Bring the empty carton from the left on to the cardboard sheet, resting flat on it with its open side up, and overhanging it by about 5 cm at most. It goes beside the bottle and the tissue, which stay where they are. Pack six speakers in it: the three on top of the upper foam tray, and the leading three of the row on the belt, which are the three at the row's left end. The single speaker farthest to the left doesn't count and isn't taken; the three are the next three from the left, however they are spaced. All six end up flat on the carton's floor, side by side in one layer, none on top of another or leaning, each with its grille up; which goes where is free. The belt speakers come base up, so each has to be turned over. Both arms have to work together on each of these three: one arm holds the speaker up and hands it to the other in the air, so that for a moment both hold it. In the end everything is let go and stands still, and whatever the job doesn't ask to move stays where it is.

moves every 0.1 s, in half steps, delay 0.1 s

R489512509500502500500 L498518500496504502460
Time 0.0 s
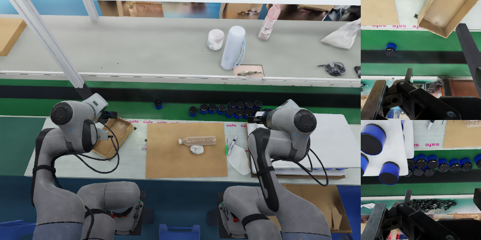C562 R596706359502588548400500504087e576665211 L412706366500588548400500500088e427664217

R475522516498504500500 L498534502492506503460
R449546536496510498500 L494572502482516507460
R424566556494514498500 L490602507477522510472
R395590574488518499500 L485638511469530512487
R380606585484522499500 L483660517463536515500
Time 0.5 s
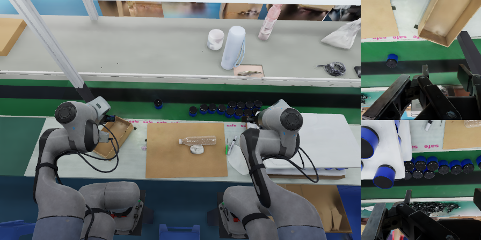C562 R590712363506589546400503508087e574662215 L412716365501591541400497507046e426661220

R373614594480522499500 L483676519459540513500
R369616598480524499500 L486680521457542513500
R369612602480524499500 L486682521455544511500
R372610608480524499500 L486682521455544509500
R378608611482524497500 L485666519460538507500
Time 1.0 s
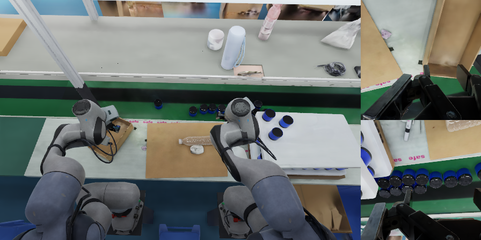C562 R566733376515593535403508522087e569646239 L410748365502598517405496532044e421647241

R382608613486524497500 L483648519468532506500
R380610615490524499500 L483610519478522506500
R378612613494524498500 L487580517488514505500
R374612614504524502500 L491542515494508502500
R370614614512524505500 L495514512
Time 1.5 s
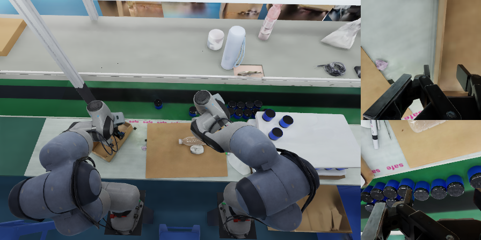C562 R544754392525593526407515535087e566640276 L409773366501600500411500546044e419638270

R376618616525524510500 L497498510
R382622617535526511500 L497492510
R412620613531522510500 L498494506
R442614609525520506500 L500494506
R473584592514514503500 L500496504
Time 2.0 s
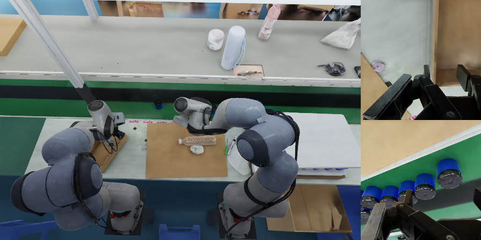C562 R524776410525589539413504548087e573650313 L408774367500600500412500547044e419638274

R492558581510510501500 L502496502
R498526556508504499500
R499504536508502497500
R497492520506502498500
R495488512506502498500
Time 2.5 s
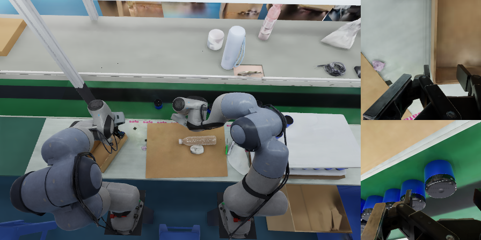C562 R523787420525588540415501552087e572660327 L408774368500600500412500548044e419638274

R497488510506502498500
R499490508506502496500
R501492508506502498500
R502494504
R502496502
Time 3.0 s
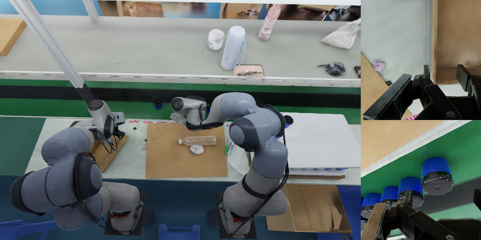C562 R522786421526587542415500553087e571660327 L408774368500600500412500548044e419638274

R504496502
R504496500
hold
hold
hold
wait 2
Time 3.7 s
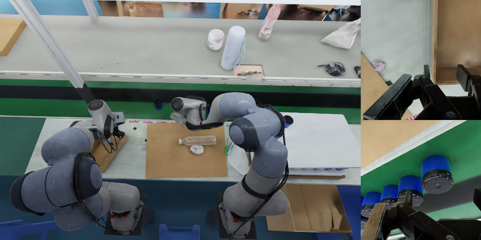C562 R522786422527587543415500553087e571660327 L408774368500600500412500548044e419638274

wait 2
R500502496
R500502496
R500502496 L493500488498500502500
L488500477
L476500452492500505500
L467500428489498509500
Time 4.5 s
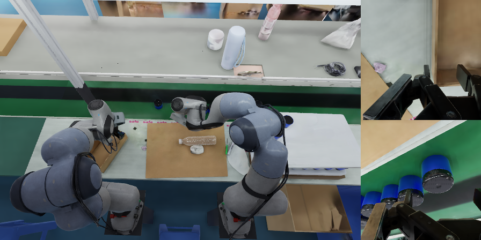C562 R522786422527586543415500553087e571659327 L408774366500600498412501548044e419638273

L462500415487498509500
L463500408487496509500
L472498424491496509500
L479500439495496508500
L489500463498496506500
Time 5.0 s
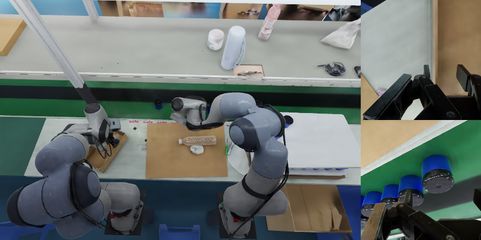C562 R522786422527586543415500553087e571659326 L401774353496599488413502549044e419639266

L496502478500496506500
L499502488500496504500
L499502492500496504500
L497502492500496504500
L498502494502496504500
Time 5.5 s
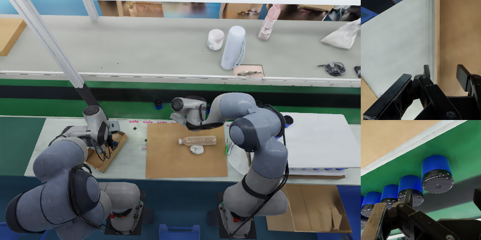C562 R522786422526587543415500553087e571659326 L400774350496599487412502548044e419639263

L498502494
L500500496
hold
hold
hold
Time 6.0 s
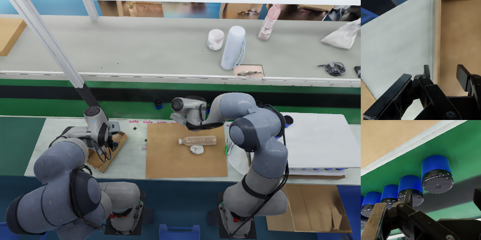C562 R522786422526587543415500553087e571659326 L400774349494599487412501547044e420639262

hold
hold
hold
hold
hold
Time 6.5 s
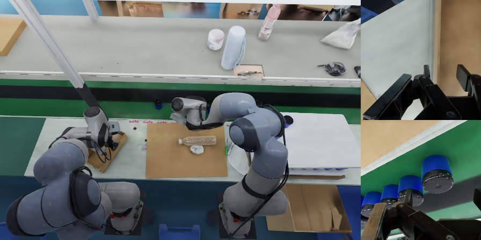C562 R522786422526587543415500553087e571659326 L400774349494599489412500547044e420639262

R505512508 L498518500
R507524514 L498532498
R512546525 L496560496
R515568535 L494584494
R511576537 L492592495494498500500
R505576540 L490590497492498501500
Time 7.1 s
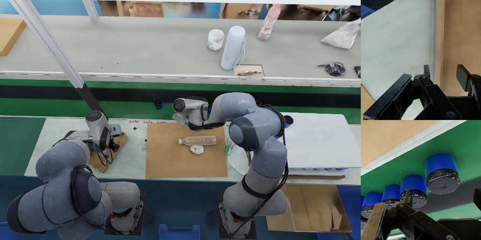C562 R526789423527586543415500553087e571661328 L401779349494600492412499547044e420639265

R497564538 L486576499490498501500
R493552535 L486564503492500503500
R490536529 L486544503492500503500
R488524523 L486530505494498502500
R488516521500500500488 L486518507494498500480
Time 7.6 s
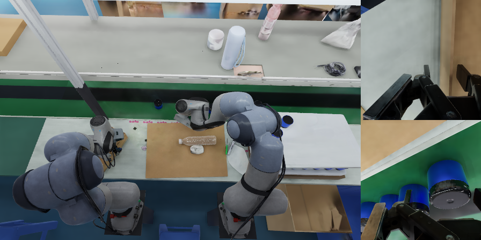C562 R528797426527587542415500553087e571666333 L401790348494599490412499548044e420638277

R489514519500500500488 L487512509496498500480
R491514515500500500488 L487512509496498500481
R497512510 L486512507
R500508506 L490512505
R502502502 L494512504
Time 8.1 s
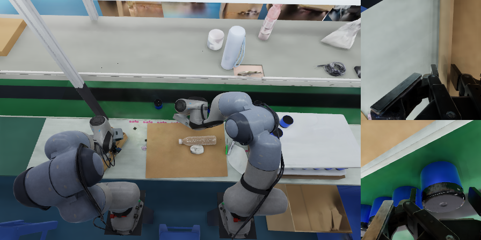C562 R526799429526587542415499553075e571669335 L400790348494599490411500547024e419638279

R504498500 L498508504
R504496498 L502504504
R504494498 L504500502
R502494496 L504498500
R502494496 L504496498
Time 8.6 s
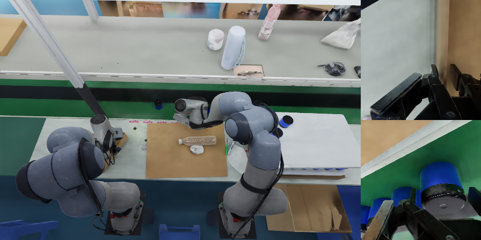C562 R526800429526587542415500553075e571669336 L399792349493599487412500547024e419638284

R502494496500498498460 L504496498502500500476
R502494496500498498460 L504496498502500500476
R502494498500498498460 L504496498500500500477
R502496498500500500460 L504496496500500500492
R502496498500500500460 L504496496
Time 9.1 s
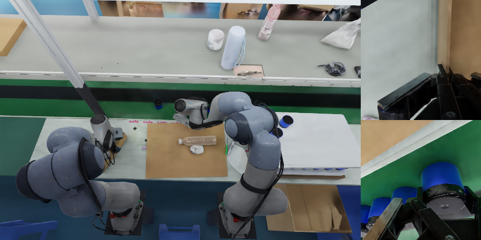C562 R526800429527587542415500553059e570669336 L399792349493599488412500547005e419638284

R502496498500500500460 L504496496
R502496498 L504496498
R502496498 L504496498
R502498496 L504496498
R502498496 L504496498
R502500496 L504496498
R502484496 L502478498
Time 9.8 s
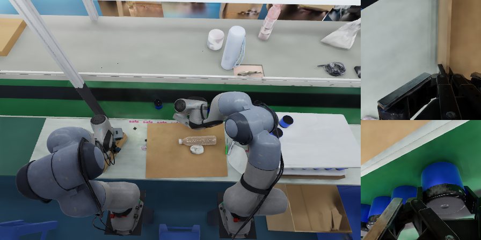C562 R526799429527586543415500553059e570669335 L399792349493599488412500547005e419638283

R502470498 L502460500
R501436492 L526438504502494500496
R501410484 L551420512502488500496
R497402454496502520490 L602436522502480500496
R495404428497504538490 L645456529502474498496
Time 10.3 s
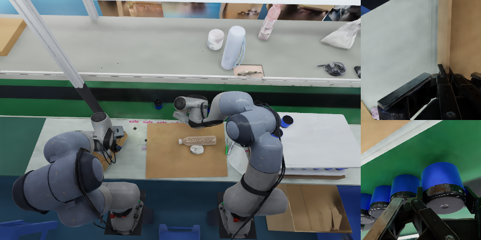C562 R525791429526586544415499552059e571664331 L403785349493599487410500544005e420638275

R497420406494506561490 L673480533502472498496
R504432393493508571490 L681498535500472500496
R506438391490510575490 L679504535498470500496
R502436396488512575490 L676506541496470500496
R496440416489510565490 L676510547494468498496
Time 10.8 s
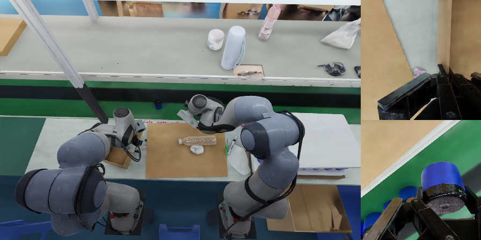C562 R523777413492592539423470556059e580651315 L435779353496599490404499528005e423638271

R496450444493508547490 L623516541492478499496
R495452456495508542490 L626522543490478501496
R492458479497508534490 L583524534490484501496
R482442475493508547490 L609524538490480499496
R477444492495508544490 L584522530492484499496
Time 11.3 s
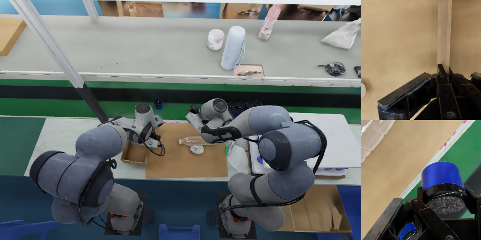C562 R524772399471590532434457562059e591646304 L459778358498600490401499515005e428638279

R469424482490508561490 L615520534492480499496
R464404475484508575490 L625532533492478499496
R457384463479508590490 L637544536492478499496
R457368459473506596490 L607564530490484499496
R457356459471504598490 L572580525490490499496
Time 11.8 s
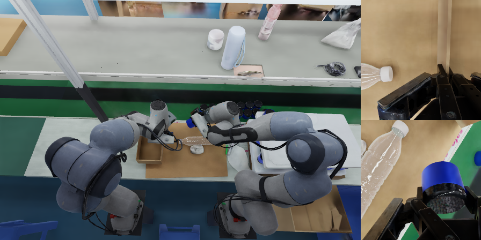C562 R522767388450584524449450570059e613653301 L478779362499600490400499504005e433639288

R462364471476504588490 L540582523492492499496
R469372482484504575490 L520576521494494498496
R478396500492504553490 L515556517496494498496
R487420513499506536490 L511538517
R496438524502506522490 L511526517
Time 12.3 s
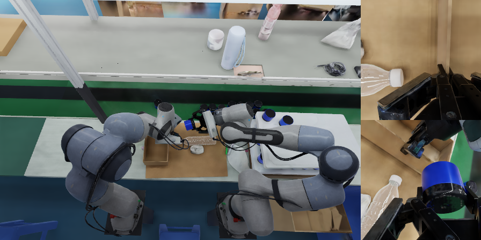C562 R516755379422562512469447579059e642675296 L483788362499599487400499501005e438642298

R500450530503506516490 L511522517
R504454532503508512490 L511522517
R504454532503508512490 L509522515
R506458532505506512490 L509524513
R508468525505506510490 L505522510
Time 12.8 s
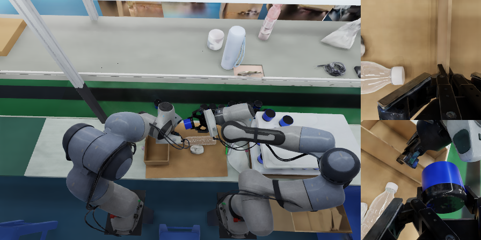C562 R515751379420559512472446579059e644678295 L484788364499599488400500500005e439642299

R505480516503504508490 L502516506
R500490506 L500508504
hold
L498494498
R498506498 L498492498
